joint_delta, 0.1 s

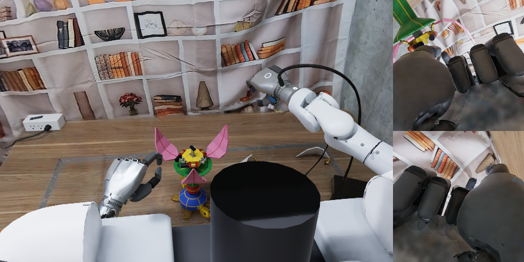R joints -35 -55 -27 -112 -62 -7 16, 680 -212 286, 63 -8 -78, -77 -25 -59, 25, tips -32 -155 226, -29 -187 227, -7 -148 128, 12 -151 122, 32 -151 116. L joints 81 30 5 -110 72 -15 41, 452 102 219, 71 -58 -40, 54 7 84, 4, tips -35 160 224, -36 171 225, -12 147 136, 10 150 133, 29 151 125. Camera -204 71 813, 80 -8 -59, -10 -99 0

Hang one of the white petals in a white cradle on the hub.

R461478479511420485420499 L500500500500500500500499r500500500
